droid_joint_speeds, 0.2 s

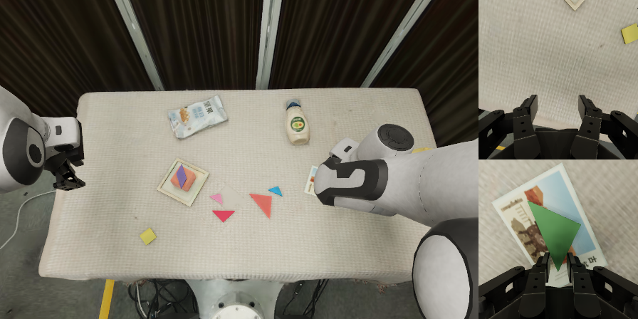R joints -4 16 -3 -145 4 162 -99, 449 -316 22, 0 1 -100, 68 -73 -1, 21. L joints 28 -5 -10 -143 -2 139 47, 437 395 169, 0 0 -100, -95 -30 0, 51. Camera 173 -24 850, 41 2 -91, 2 -100 -1

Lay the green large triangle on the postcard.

[0.01, -0.05, -0.01, -0.01, -0.01, -0.04, -0.03, 0.59, 0.00, 0.00, 0.00, 0.00, 0.00, 0.00, 0.00, 0.40]
